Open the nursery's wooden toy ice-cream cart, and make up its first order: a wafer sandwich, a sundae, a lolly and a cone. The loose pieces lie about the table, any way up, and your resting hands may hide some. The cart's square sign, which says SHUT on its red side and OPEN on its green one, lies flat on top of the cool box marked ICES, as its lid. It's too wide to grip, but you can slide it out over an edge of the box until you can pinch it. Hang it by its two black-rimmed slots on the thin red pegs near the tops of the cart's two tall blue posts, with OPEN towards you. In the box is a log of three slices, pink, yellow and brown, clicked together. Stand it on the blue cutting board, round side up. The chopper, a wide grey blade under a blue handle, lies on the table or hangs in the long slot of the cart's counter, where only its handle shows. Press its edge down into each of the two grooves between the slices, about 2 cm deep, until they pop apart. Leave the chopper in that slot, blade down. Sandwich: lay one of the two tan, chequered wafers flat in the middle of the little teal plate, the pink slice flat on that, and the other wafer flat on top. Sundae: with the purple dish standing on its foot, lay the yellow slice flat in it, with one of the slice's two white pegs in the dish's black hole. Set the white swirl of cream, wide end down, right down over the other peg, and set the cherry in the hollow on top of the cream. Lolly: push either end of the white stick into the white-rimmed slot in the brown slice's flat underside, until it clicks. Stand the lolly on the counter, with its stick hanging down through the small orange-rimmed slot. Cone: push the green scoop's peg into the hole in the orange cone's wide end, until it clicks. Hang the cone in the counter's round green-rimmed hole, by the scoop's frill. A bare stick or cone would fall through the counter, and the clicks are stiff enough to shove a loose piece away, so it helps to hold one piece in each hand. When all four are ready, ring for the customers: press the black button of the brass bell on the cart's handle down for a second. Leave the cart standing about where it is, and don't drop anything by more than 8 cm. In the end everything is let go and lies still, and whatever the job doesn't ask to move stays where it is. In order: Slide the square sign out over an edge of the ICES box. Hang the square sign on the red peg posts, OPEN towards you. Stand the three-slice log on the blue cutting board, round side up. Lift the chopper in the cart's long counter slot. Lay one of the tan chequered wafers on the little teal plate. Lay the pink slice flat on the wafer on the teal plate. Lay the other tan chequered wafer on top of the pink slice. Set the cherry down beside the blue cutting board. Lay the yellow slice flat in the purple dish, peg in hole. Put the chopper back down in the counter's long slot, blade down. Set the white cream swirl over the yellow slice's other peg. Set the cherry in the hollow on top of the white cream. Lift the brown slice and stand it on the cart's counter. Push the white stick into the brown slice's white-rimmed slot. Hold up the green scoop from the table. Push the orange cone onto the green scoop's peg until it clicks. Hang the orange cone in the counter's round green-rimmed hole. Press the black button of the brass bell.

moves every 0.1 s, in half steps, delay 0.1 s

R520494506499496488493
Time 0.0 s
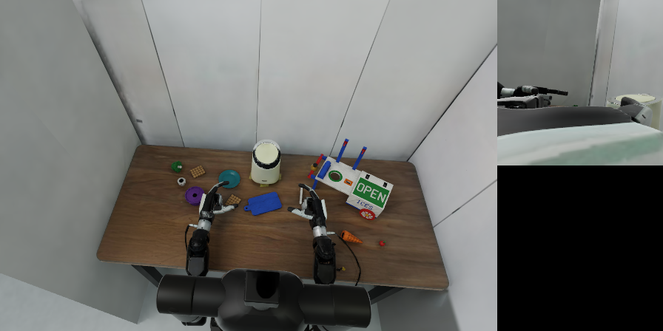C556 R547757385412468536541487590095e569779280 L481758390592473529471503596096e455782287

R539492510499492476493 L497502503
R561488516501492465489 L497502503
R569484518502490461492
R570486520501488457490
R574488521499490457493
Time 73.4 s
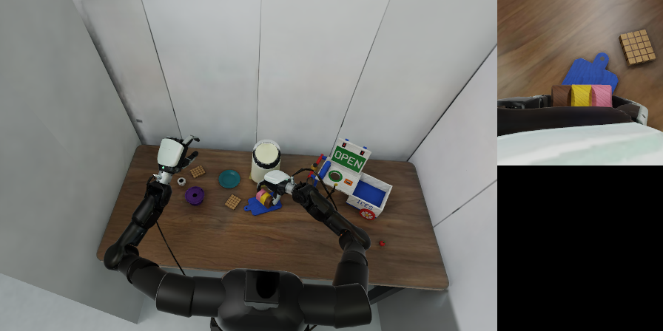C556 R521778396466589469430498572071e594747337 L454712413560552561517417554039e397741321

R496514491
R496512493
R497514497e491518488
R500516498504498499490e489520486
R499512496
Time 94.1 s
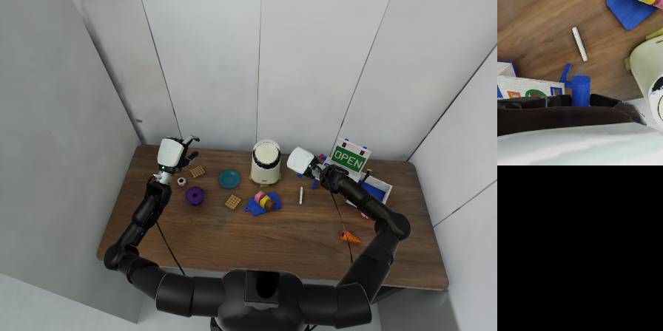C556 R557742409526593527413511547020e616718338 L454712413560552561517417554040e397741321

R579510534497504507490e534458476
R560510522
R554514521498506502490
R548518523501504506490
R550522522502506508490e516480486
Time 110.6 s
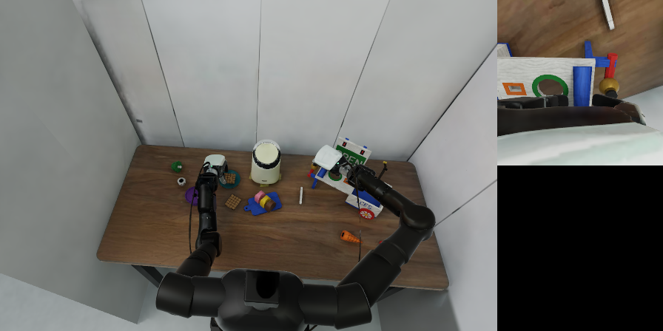C556 R583755421517595526415501553029e623699335 L477779428532595496505503600053e465763338

L542466456509522502507
L548486449505524503507e482522473
L554492446505526505507e472522473
L550494448506526507505
L549500451503528505508
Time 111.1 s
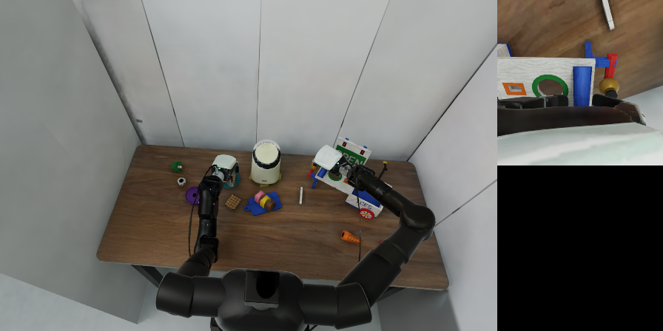C556 R583755421517595526415501553029e623699335 L489770417530595496526496597058e463765335

L555504451503532505508
L549506459501528506506e464506493
L550508467499528504500e456496505
L546510474498528509500
L539506480497524507500
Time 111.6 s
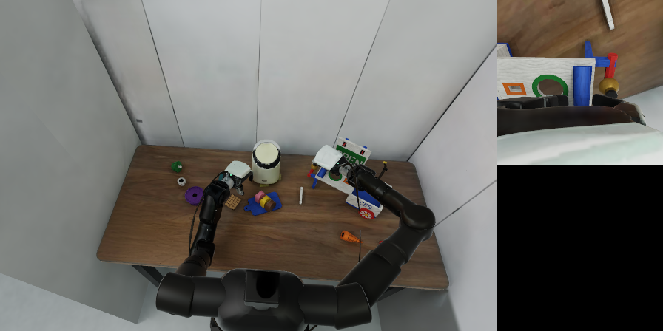C556 R583755421517595526415501553030e623699335 L502771407526596491548496588062e458767333

L538502486495522505500e472480524
L533498491495522503500e466474532
L520500498497518507500
L516500501499514504500
L516498499498510502500e476478523
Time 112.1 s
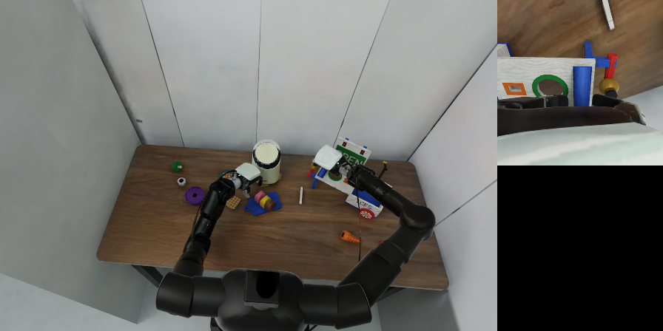C556 R583755421517595526415501553030e623699335 L509772403521596483562500578062e454763338

L516498499497510503500e472476524
L509500502499510504500
L511498502499510504500
L512498499497512503500
L510498500498510502500e480476523
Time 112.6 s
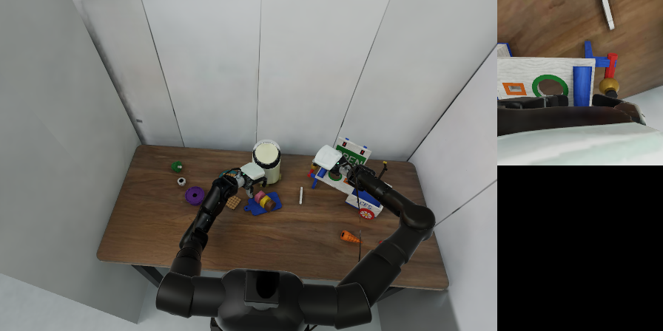C556 R583755421517595526415501553030e623699335 L513772403519596478569503573062e451760342

L505498503e479482517
L495500505
hold
hold
hold
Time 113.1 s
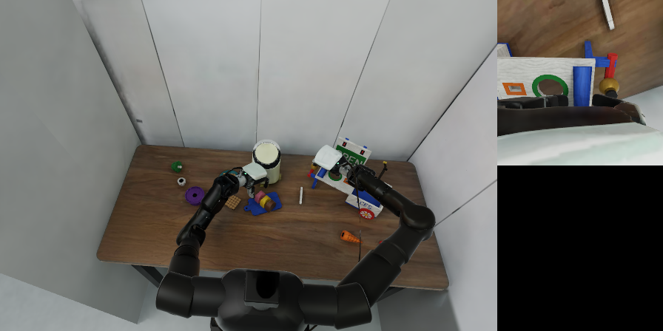C556 R583755421517595526415501553030e623699335 L514772402517596478571504570062e449757344

L503510497
L505522493498498500500
L504528491
L502530491
L504522491e489504494
L503520493e487502497
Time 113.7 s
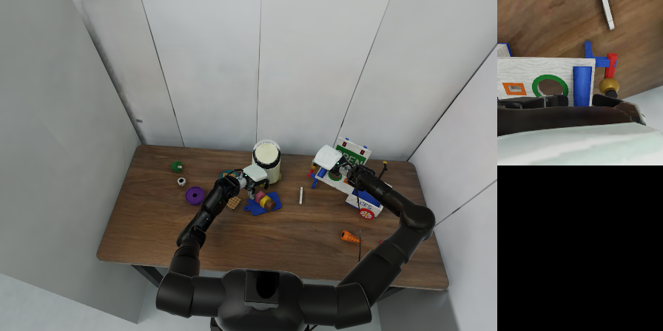C556 R583755421517595526415501553030e623699335 L515776402517596477571504571062e449758343

L499520496
L500518498
L499520496
L499516494
L499510496500500500460
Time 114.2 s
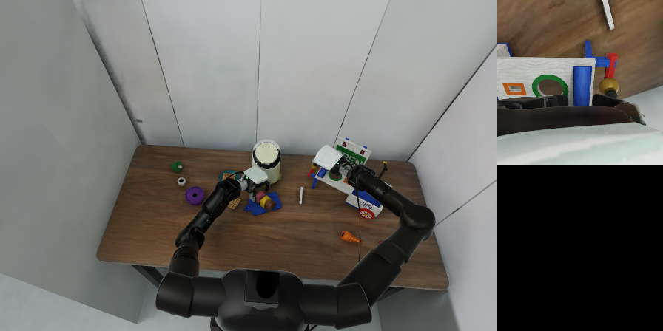C556 R583755421517595526415501553030e623699335 L516779401517596477571504571062e448759342

L500506498500500500460
L500504498500500500460
L498504498500500500462
L498504498500500500462
L500504498500500502462
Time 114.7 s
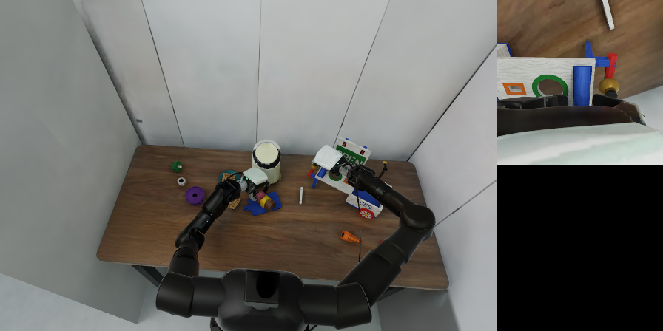C556 R583755421517595526415501553030e623699335 L516780401518596477570504571043e448759341

hold
hold
hold
hold
L497482503
L495462507
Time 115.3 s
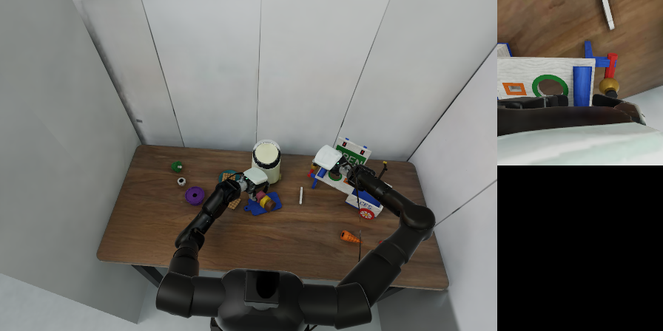C556 R583755421517595526415501553030e623699335 L516780401517596478570504571043e447759342

L488452513508500509490
L482444520519500514490
L476454523527500521490
L474470522528500527490
L472480520529500529490e473474518
